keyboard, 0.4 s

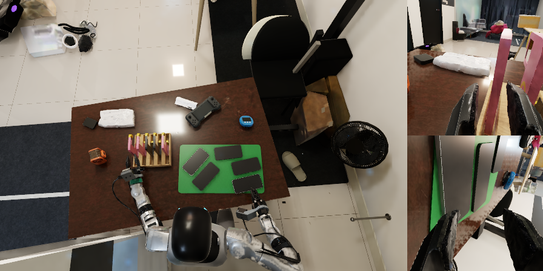R 222 1076 108, -20 53 83, -13 -85 51, 44. L -367 1047 278, -24 -13 96, 97 0 24, 31. Camera 1151, -1 94 35, 100 1 0

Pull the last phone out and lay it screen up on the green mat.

R> a1 r14 L> s6 q2
